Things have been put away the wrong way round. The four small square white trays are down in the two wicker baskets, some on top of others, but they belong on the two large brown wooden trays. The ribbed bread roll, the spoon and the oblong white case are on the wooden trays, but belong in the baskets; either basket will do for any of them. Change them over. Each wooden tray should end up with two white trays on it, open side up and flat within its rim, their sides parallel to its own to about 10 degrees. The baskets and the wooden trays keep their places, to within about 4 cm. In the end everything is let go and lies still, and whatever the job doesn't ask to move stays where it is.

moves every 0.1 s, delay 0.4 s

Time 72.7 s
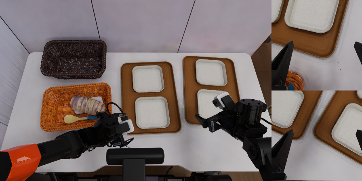C564 R569671315470569566591500542093 L497688305560569540532526409093

hold
hold
hold
hold
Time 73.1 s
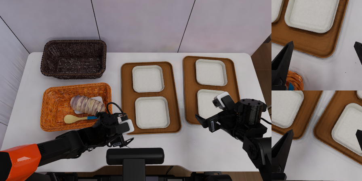C564 R569671315470569566591500542093 L497688305560569540532526409093

hold
hold
hold
hold
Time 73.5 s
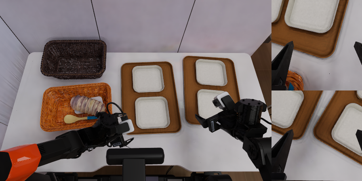C564 R569671315470569566591500542093 L497688305560569540532526409093

done
